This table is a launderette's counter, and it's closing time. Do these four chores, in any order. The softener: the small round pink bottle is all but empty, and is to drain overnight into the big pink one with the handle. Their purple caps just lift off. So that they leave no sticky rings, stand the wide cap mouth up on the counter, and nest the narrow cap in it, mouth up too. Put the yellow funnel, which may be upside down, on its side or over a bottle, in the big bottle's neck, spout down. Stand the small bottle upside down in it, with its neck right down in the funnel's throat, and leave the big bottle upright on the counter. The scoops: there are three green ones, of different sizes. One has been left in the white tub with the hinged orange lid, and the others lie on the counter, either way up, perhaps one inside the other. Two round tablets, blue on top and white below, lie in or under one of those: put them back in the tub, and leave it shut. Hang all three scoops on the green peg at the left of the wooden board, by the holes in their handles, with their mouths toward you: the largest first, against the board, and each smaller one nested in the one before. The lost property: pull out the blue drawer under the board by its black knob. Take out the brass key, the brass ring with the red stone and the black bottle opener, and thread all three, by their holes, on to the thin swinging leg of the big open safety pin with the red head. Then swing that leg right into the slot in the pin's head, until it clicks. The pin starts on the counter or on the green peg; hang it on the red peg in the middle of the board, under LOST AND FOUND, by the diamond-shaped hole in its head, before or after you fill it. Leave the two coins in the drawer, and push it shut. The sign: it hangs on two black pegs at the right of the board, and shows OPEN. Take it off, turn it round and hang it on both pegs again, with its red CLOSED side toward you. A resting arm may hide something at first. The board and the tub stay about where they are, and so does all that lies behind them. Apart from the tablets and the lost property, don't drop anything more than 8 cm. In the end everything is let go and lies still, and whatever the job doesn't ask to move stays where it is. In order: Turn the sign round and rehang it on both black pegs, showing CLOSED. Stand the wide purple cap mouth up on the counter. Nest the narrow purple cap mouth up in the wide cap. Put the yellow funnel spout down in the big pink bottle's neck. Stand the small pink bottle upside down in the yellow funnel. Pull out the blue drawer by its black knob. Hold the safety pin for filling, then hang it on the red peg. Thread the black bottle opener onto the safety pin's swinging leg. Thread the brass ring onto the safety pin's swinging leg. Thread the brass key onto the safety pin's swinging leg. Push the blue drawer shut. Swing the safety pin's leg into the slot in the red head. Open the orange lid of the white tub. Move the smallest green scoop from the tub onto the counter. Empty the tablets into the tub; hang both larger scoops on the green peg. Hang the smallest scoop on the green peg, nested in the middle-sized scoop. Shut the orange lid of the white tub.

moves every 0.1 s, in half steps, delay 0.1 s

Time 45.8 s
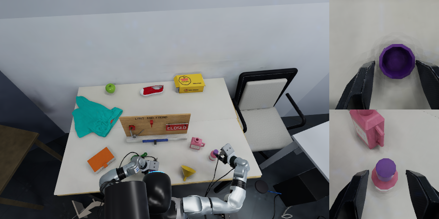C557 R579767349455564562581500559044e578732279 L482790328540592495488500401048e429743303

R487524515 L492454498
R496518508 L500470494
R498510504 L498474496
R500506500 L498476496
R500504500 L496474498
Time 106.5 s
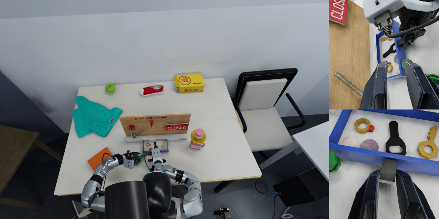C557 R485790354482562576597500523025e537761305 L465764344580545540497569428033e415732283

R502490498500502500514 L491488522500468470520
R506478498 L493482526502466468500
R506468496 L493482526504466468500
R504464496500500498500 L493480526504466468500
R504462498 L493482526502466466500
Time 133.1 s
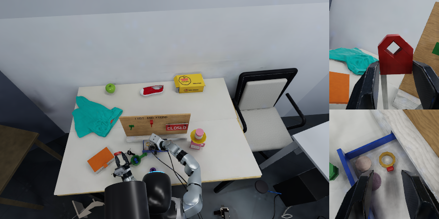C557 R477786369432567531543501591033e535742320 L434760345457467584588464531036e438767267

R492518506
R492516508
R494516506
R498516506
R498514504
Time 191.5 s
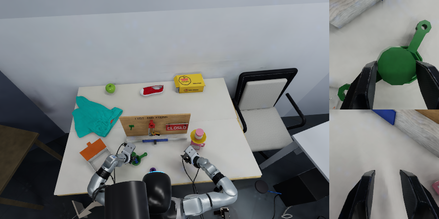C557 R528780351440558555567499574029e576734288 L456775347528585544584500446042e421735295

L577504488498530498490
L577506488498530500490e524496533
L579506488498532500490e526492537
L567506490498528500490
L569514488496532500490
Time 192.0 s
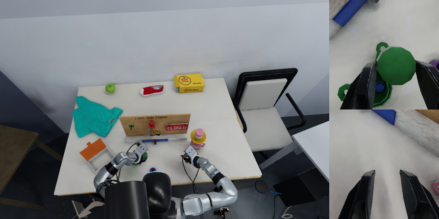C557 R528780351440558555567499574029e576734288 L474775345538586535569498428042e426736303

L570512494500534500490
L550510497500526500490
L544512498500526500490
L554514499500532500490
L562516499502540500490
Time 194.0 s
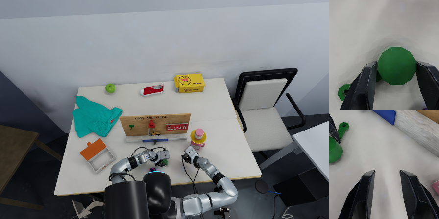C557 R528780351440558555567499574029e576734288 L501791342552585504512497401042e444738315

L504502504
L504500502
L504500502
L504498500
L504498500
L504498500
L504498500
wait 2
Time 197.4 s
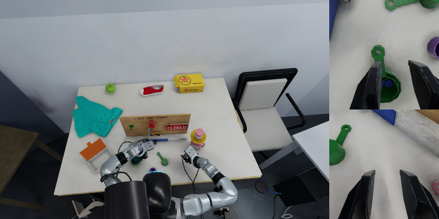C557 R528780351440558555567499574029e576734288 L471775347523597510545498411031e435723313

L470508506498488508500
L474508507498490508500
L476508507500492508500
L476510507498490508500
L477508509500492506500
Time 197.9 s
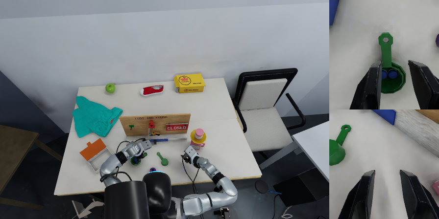C557 R528780351440558555567499574029e576734288 L467777348519598509551498414031e435722313

L478510507498492508500
L484506505500494506500
L488504503500494504500
L492500504
L494500502
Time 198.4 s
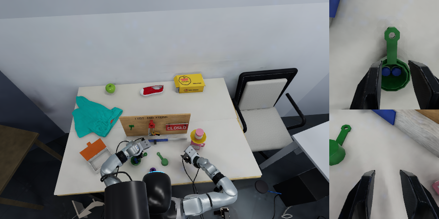C557 R528780351440558555567499574029e576734288 L465778349516598509553499415031e436722313

L494500502
L494500502
L496500502
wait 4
L500518500500502500500
L502532502
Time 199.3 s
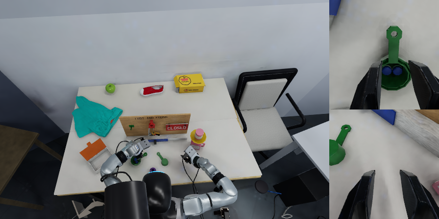C557 R528780351440558555567499574029e576734288 L464778349516598509554499416031e436723313

L506538504502504500500
L506532504
L504522504
L502518504
L504518504
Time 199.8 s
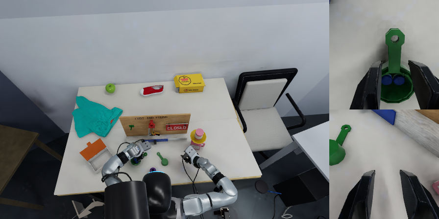C557 R528780351440558555567499574029e576734288 L465785349516598509553499415031e436727313

L504520502
L504518502
L502518502
L502516502
L502510500
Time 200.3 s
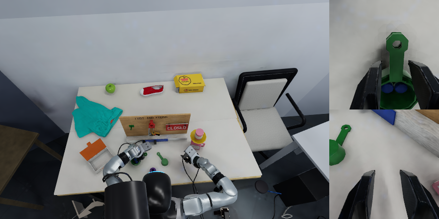C557 R528780351440558555567499574029e576734288 L465788349516598509553499415031e437729313

L502504500
L502502500500502500476
L502502498500502500476
L502502498500502500488
L502502498500502500493
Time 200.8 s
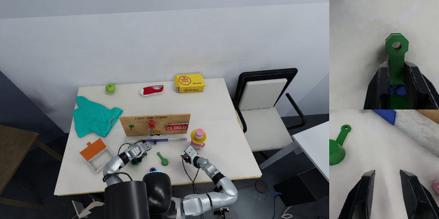C557 R528780351440558555567499574029e576734288 L465789350516598509553499415015e437729313

L500502500500502500493
L500502500500502500493
hold
hold
hold
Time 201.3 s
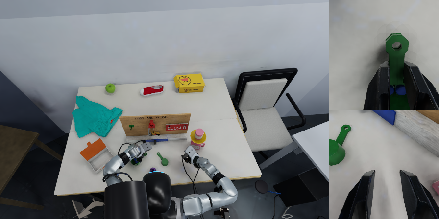C557 R528780351440558555567499574029e576734288 L465789350516598509553499415015e437728313

hold
L492460500
L484418499
L488430495
L501470490
L505498488
L502496494
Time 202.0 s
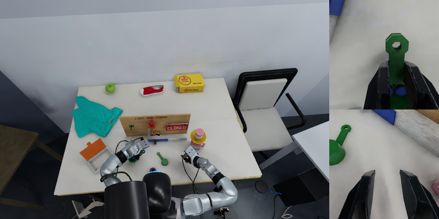C557 R528780351440558555567499574029e576734288 L463779350515598510552501415015e435723313

L502496496
L500496498
L502496498
hold
hold
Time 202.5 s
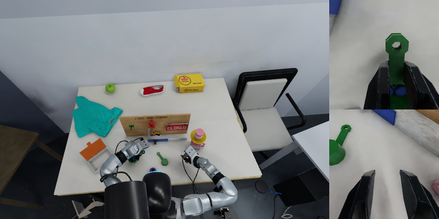C557 R528780351440558555567499574029e576734288 L463779349515598509553500415015e435723312

hold
hold
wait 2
L503480510504486494490
L507460520511472487490
L507448524513464481490
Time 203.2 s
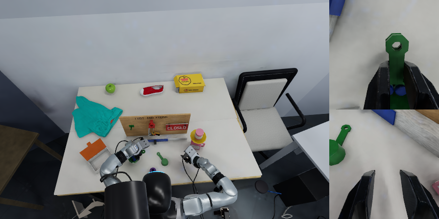C557 R528780351440558555567499574029e576734288 L464775351518597513558501418015e435723312

L503448524513462479490
L493454524513462479490
L485458525515462479490
L469464526515462479490e473496479
L463468526515462479490e467490472
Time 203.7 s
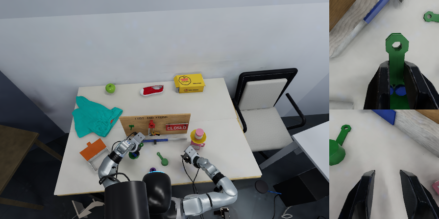C557 R528780351440558555567499574029e576734288 L462766356525592529577500436015e432724310

L451478525513462477490
L447490523513464477490
L433492524515464479490
L431492524517468479490
L451494519513478485490
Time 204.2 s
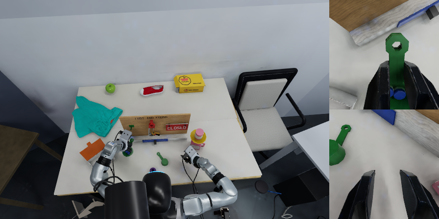C557 R528780351440558555567499574029e576734288 L447763362526584548592492463015e424724302

L447496519513478485490
L435498521513472485490
L439498517511474489490
L439496515511474487490
L431496512513472485490
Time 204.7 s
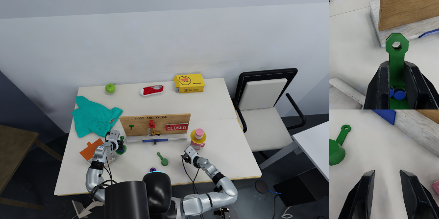C557 R528780351440558555567499574029e576734288 L435762365526577559596485478015e420725296

L439498509511476487490
L442496507513476485490
L432496502513472483490
L440498501511476487490
L440494503513476487490
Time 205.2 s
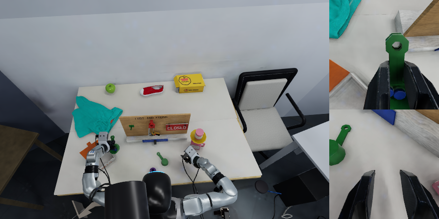C557 R528780351440558555567499574029e576734288 L420762366519570569597476497015e418726292

L432496500513472485490
L420496496515468483490
L426494496517470483490
L448486491529480486490
L469480486539490486490
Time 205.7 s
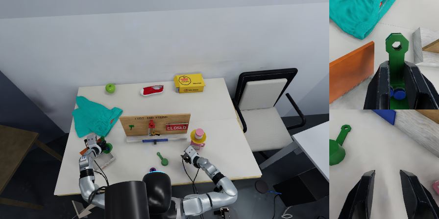C557 R528780351440558555567499574029e576734288 L406763365512560579593464513015e416728287

L489470485547498489490
L500454494553502487490e491528447
L498454492553500489490e495538452
L493452490553498491490
L489452487554498495490
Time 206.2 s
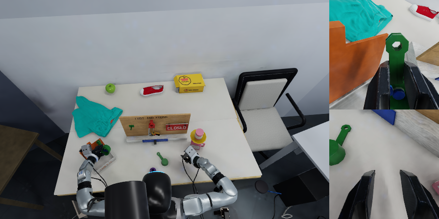C557 R528780351440558555567499574029e576734288 L405761360516530594588452501015e414735276

L489464481550500495490
L489472477548500495490
L487476473546500496490e517556481
L485486475536498496490e519554487
L485492477528498500490
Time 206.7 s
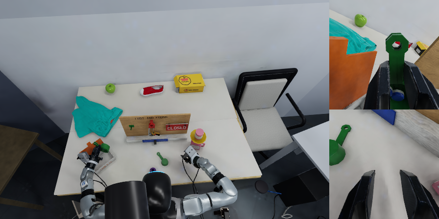C557 R528780351440558555567499574029e576734288 L404755356516493598583447483015e417744271

L487494477524498501490
L491500477524498499490
L493502480522498499490
L493502480522500499490
L493504480522500499490
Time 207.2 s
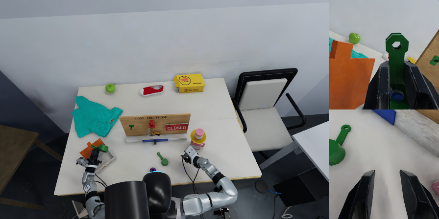C557 R528780351440558555567499574029e576734288 L402754353515473595582449473015e421752272

L493508478520500499490
L495510478520500499490
L495510478520500499490
L495510478520500497490
L495512478520500497490
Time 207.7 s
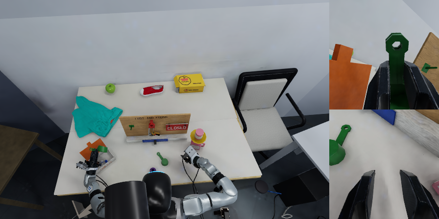C557 R528780351440558555567499574029e576734288 L401754349514455588580452463015e424756277

L495512484512500499490
L495512488
L499510490
L502508494
L502508496
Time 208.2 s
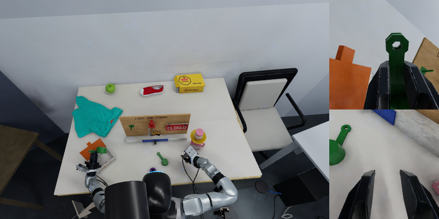C557 R528780351440558555567499574029e576734288 L401754348513449585580454461015e426757280

L502506496
L502506496
L502504498
hold
hold
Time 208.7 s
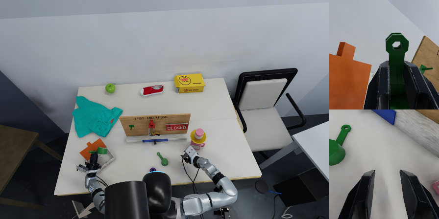C557 R528780351440558555567499574029e576735288 L401755347513450586579454461015e425757278

hold
R479506479504504504531 L520496507492496506490
R458510460508510506531 L539492514483492513490
R441508449511512511518 L557484521483494517490
R435504450513512511500 L563478527485496519490
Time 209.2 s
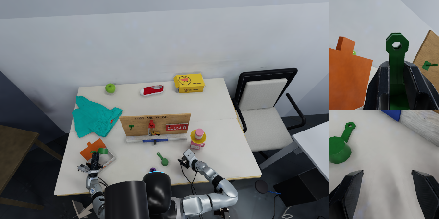C557 R523782346441555560572500570060e576737285 L405755349511459590583454469015e425757272

R437506447513514511500 L561482525483494521490
R439508445512512509500 L559484521483494521490
R434514454512512509500 L563484523481492523490
R428520466512512509500 L567484524479490523490
R441522473508508506500 L555486517483492519490
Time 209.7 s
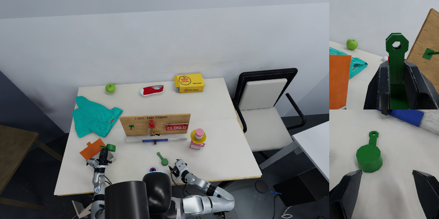C557 R509784337445544571580501561060e574747281 L418753354511476597591462481015e422754266

R469516480 L559486519481492521490
R491510487 L565486524477490525490
R495506490 L551488517483494519490
R494504492 L553488517483492519490
R494502492 L555488521479488523490
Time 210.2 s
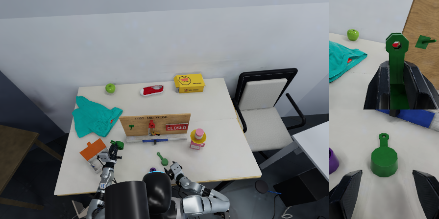C557 R506786336446542573581500559060e570753280 L429751358508492599595472490015e419749267

R494502492 L549486515485494519490
R494502492 L549492515483492521490e500500536
R494500494 L551490519479488523490
R496498496 L545486516485492519490
L537498512481492517490
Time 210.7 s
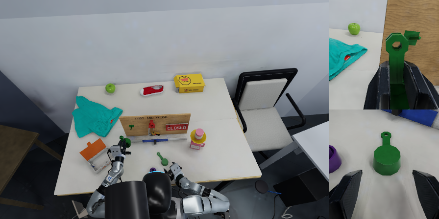C557 R506786335446543572580500560060e570753280 L444748363503508600599487498015e419747278

L533500514481490515490
L541492516483492515490
L528502510485492511490
L513508515492494508490
L505508518496496504490
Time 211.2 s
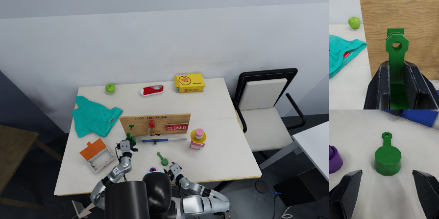C557 R505786334446542572580500560060e570753280 L451748366497520598600497503015e421746288

L499504524
L495498522500496502490
L497496522
L497494522502496504490
L499494522504496504490
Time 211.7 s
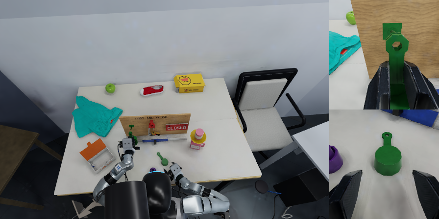C557 R505786334446542572580500560060e570753280 L452751369497524597600498504015e423747291

L495492518504494502490
L493490512504496502490
L494488508506496500490
L494486508506496500490
L494484508506496500490
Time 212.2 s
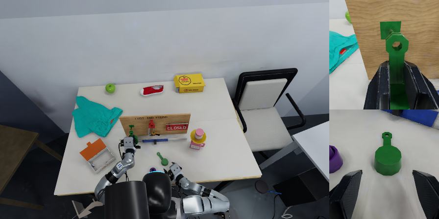C557 R505786334446542572580500560060e570753280 L453751371496525597600499504015e424747293

L494486508506496500490
L496488506
L496490504
L498492502
L500496500
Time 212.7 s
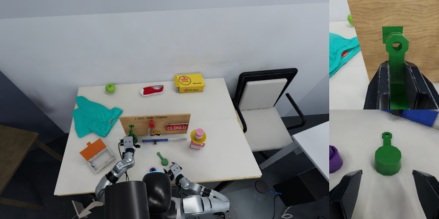C557 R505786334446542572580500560060e570753280 L452750372494523597600499506015e425747294

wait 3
L500502504498500500490
L498504506494500500490
L497508510494500502490
L500512508494500500490
L502512508
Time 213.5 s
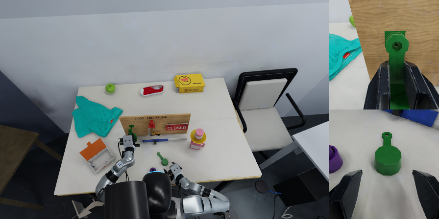C557 R505786334446542572580500560060e570753280 L451749373493523597600500507015e425747295

L504512508
L501510510
L499508510
L499508510
L499508510
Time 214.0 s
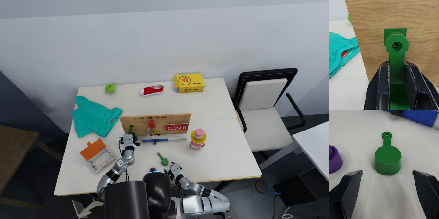C557 R505786334446542572580500560060e570753280 L451751375493524597600499507015e426747296

L500504506
L502502504
hold
hold
hold
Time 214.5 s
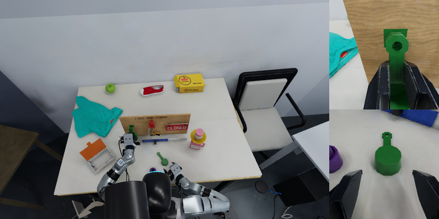C557 R505786334446542572580500560060e569754281 L451752376493524597600499507015e427747296

hold
R487514523 L500504508
R472526545 L501506516
R480528537 L499506514
R488530527 L499508516
R487524527 L497510520
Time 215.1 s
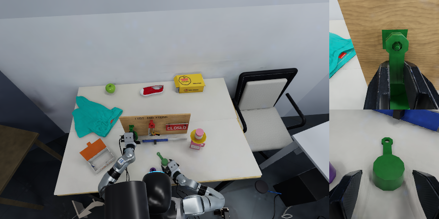C557 R502789340446542573580501560060e566757284 L451753378494525597600499507015e428747298

R487516523 L499508516
R495510512 L498504508
R500504504500500498472 L500502502500500500514
R498500504502500498472 L500498502500500500512
R498498504502500498484 L502498500500500500509
